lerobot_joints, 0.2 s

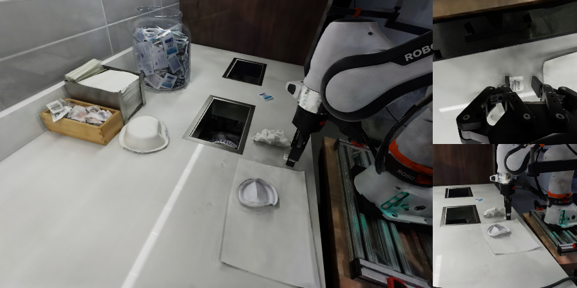R joints -45 -39 71 -173 64 137 -28, 268 35 13, -3 2 -100, 14 99 1, 46. Camera 379 516 416, 17 -73 -66, -94 -32 10
{"j1.pos": -45.0, "j2.pos": -38.9, "j3.pos": 71.1, "j4.pos": -172.9, "j5.pos": 64.2, "j6.pos": 137.5, "j7.pos": -27.8, "grip.pos": 52}

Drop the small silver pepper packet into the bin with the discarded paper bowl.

{"j1.pos": -47.4, "j2.pos": -36.6, "j3.pos": 73.1, "j4.pos": -172.7, "j5.pos": 65.0, "j6.pos": 140.2, "j7.pos": -29.1, "grip.pos": 52}
